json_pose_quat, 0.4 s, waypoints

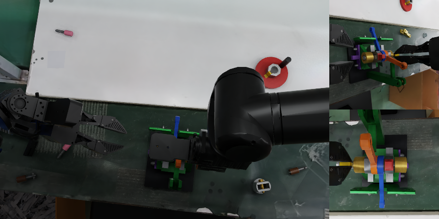R 245 -82 94, -4 0 -100, 100 -2 -4, 8. L 268 125 134, -7 -71 -70, -99 11 0, 28. Camera 203 9 893, 18 2 -98, 9 -100 0
{"right": {"position": [0.245, -0.082, 0.094], "rotation": [0.015, -0.715, -0.699, 0.016], "gripper": 0.008}, "left": {"position": [0.268, 0.125, 0.134], "rotation": [0.286, 0.617, -0.687, 0.257], "gripper": 0.028}}

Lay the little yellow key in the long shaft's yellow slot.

{"right": {"position": [0.247, -0.083, 0.092], "rotation": [0.012, -0.715, -0.698, 0.018], "gripper": 0.000}, "left": {"position": [0.267, 0.125, 0.134], "rotation": [0.285, 0.617, -0.687, 0.257], "gripper": 0.029}}
